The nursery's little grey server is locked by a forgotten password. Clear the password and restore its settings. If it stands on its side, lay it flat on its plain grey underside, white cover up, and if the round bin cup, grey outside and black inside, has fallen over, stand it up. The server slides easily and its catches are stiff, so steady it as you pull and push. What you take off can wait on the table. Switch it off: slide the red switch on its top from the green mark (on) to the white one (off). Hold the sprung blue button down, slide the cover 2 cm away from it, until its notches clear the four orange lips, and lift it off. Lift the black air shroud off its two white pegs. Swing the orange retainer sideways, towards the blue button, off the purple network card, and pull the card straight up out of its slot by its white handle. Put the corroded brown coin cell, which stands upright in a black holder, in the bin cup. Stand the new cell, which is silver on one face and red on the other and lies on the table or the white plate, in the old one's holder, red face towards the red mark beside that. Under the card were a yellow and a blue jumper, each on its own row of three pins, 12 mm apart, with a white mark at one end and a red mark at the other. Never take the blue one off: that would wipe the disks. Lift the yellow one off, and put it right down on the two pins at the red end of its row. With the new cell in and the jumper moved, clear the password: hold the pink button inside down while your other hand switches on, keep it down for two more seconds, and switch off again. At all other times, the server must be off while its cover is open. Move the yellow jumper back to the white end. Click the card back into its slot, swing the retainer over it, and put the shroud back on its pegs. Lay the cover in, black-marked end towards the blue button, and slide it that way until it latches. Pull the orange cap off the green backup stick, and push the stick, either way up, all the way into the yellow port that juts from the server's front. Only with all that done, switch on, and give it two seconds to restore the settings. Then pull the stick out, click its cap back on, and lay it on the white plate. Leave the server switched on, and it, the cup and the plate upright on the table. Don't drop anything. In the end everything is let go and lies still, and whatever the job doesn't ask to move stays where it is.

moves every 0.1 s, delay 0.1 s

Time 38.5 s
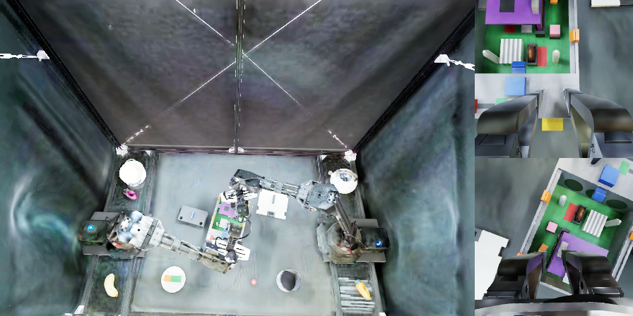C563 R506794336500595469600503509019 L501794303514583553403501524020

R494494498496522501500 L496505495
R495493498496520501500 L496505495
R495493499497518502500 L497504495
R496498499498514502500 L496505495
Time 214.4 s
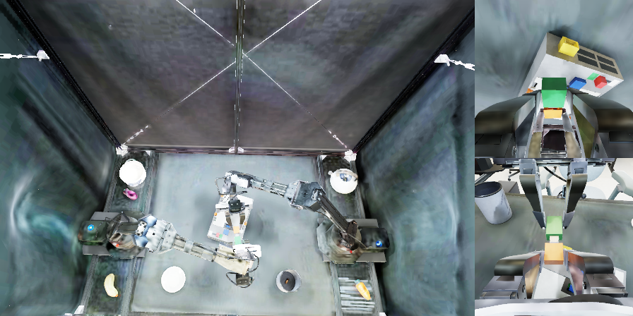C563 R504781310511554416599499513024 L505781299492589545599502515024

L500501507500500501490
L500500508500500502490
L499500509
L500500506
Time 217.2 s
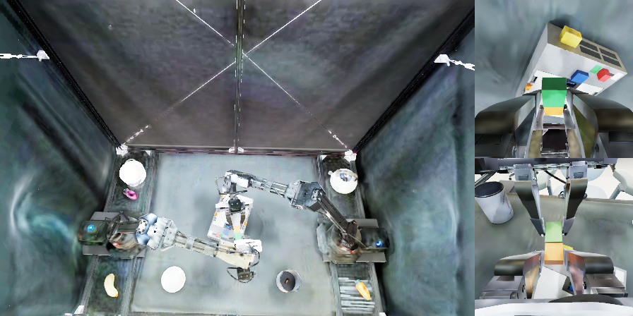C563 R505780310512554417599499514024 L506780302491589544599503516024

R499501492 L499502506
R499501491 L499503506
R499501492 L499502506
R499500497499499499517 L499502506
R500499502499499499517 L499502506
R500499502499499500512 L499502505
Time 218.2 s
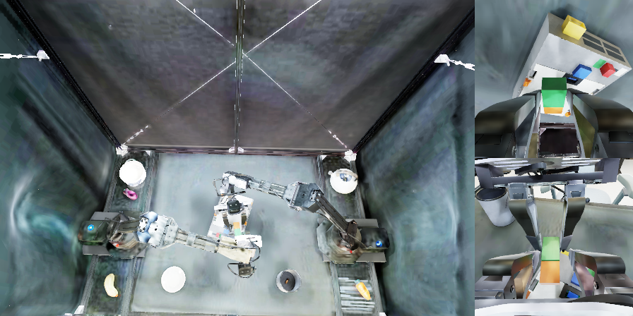C563 R504776312516553417598498518040 L505781306489589544598503518024

R501491537500504500500 L500499490
R505486536500504499500 L501498487
R515479528500503499500 L501498490
R523476520500503500500 L502499494
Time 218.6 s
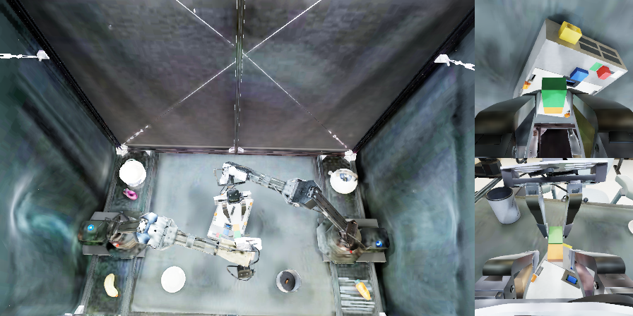C563 R505772318516552416598497518040 L505780303489589544599504516024

R529469514501503501500 L502501497
R521476511502503501500 L503501498
R512488511501503501500 L502502498
R506497511 L502502498
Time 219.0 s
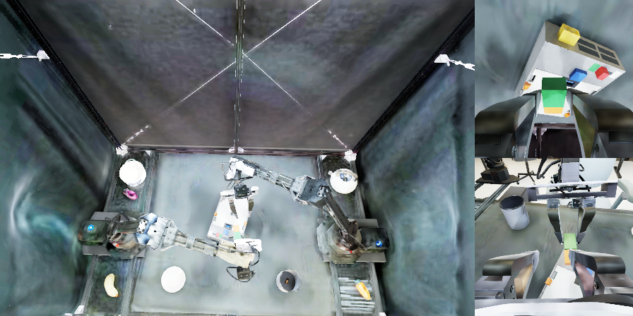C563 R511765319516553417599497517040 L505780303489589544599504516024

R504499512 L490504489500495500490
R504498512501503501500 L478506481500490500490
R504498512501503501500 L470507476500490501490
R503499510 L467503475500490500490
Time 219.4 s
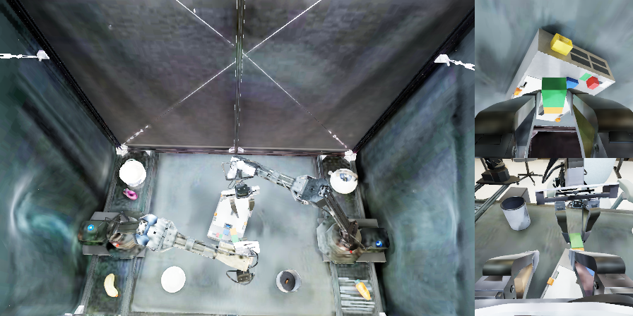C563 R512764320515553416599497516040 L500783298485589543597504526024

R501499505 L466502476500488499490
L465503477500487499490
L475502484500492500490
L475503483500492500490
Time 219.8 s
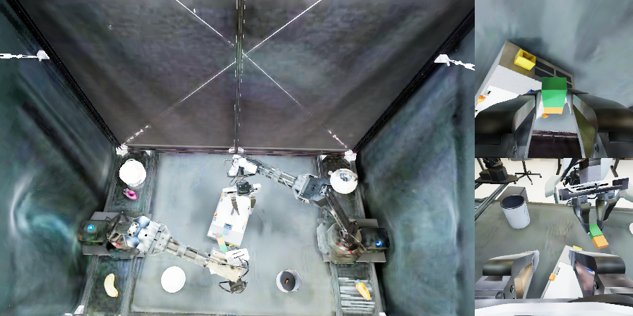C563 R512764322513553416599498514040 L489785289480589541592503539024

L471504481500489499490
L466506478500488499490
L475504483499492500490
L475504483499492500490
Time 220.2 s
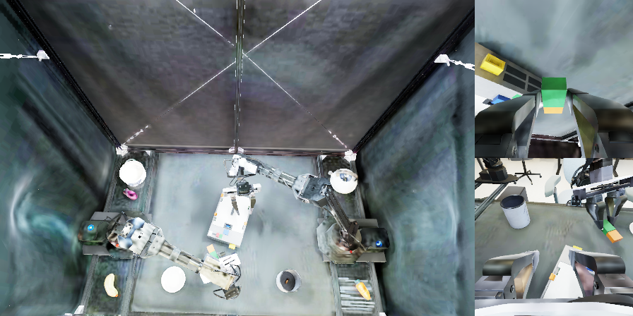C563 R512764322513553416599498514040 L480787282475589538587503550024

L471506482500489500490
L467507479500487500490
L475505483500492500490
L474505483500492500490
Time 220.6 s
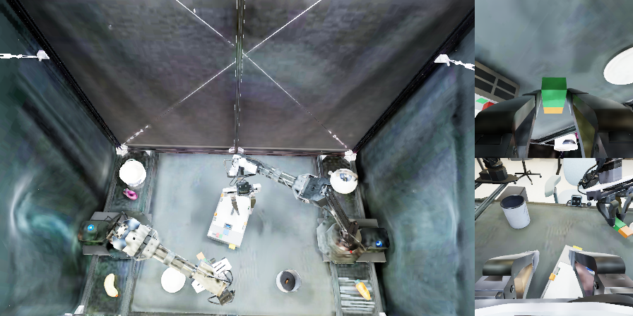C563 R512764322513553416599498514040 L470790275470589535579502562024

L471507482500489500490
L466508478500488500490
L474506483500492500490
L474506483500492500490
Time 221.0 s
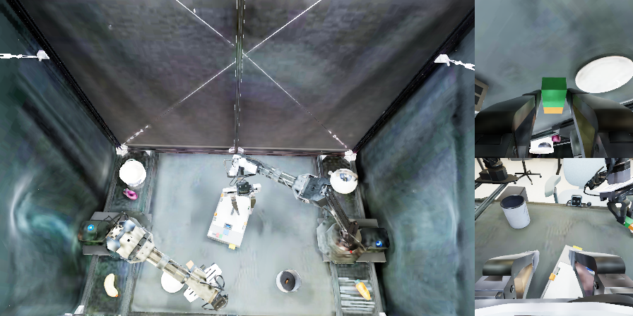C563 R512764322513553416599498514040 L462792268467589531571501570024

L470507482500489500490
L468508480500488500490
L474506484500492500490
L477505486500493500490
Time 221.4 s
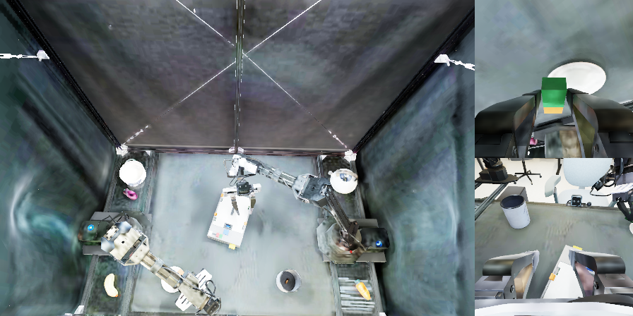C563 R512764322513553416599498514040 L453795261464589527562501579024

L480505489500493500490
L482505490500494501490
L484504491500495501490
L486504494500495501490
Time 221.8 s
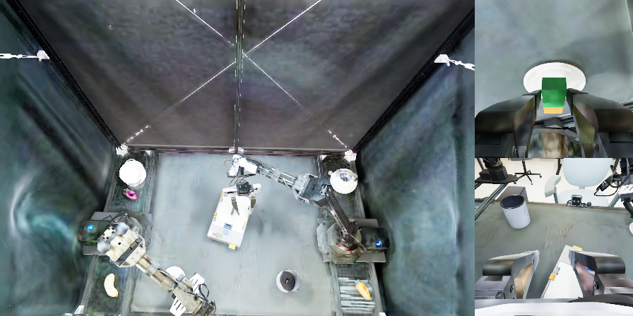C563 R512764322513553416599498514040 L447797257462589524555501584024

L488503496500496500490
L489502497500497500490
L490502497500497500490
L490502496
